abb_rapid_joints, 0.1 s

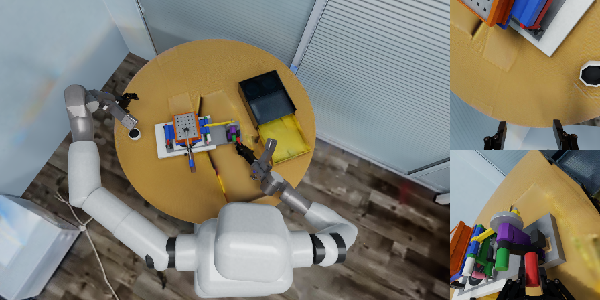R joints 9 37 -52 -110 78 -6 -28, 448 -24 57, 80 48 -35, 12 -70 -70, 19. L joints -97 53 100 -42 2 -56 -58, 587 440 207, 36 -27 -89, -62 65 -44, 65. Camera 38 52 1227, 31 -1 -95, -2 -100 0
T_ROB_R: MoveAbsJ [9.2,36.9,-51.6,-109.8,78.0,-5.9,-27.7], vmax, fine, tool0;
T_ROB_R: g_MoveTo 18.9;
T_ROB_L: MoveAbsJ [-97.4,52.5,99.7,-42.4,1.5,-56.2,-57.6], vmax, fine, tool0;
T_ROB_L: g_MoveTo 64.9;

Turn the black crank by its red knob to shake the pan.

T_ROB_R: MoveAbsJ [9.3,35.7,-52.3,-108.9,77.2,-6.3,-27.9], vmax, fine, tool0;
T_ROB_R: g_MoveTo 12.4;
T_ROB_L: g_MoveTo 65.0;
